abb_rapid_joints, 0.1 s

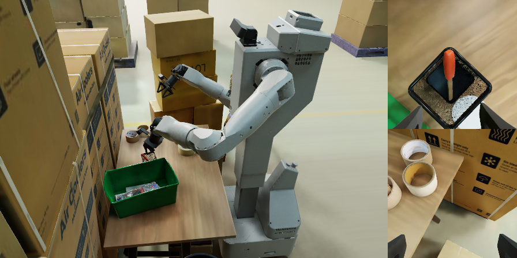R joints 1 -17 -33 105 28 -41 76, 526 -485 221, 70 31 -65, 41 -91 0, 79. L joints 71 40 -97 -97 108 42 -37, 601 43 150, 33 -22 -92, -55 -84 0, 52. Camera 502 1334 1161, -9 -82 -56, -99 11 0
T_ROB_R: MoveAbsJ [1.0,-16.8,-33.1,105.1,27.6,-41.3,76.1], vmax, fine, tool0;
T_ROB_R: g_MoveTo 78.7;
T_ROB_L: MoveAbsJ [71.3,39.8,-97.3,-97.3,107.8,41.6,-36.9], vmax, fine, tool0;
T_ROB_L: g_MoveTo 51.5;

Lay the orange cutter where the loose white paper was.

T_ROB_R: g_MoveTo 80.2;
T_ROB_L: MoveAbsJ [70.8,38.6,-97.8,-95.7,106.9,41.0,-36.1], vmax, fine, tool0;
T_ROB_L: g_MoveTo 28.3;
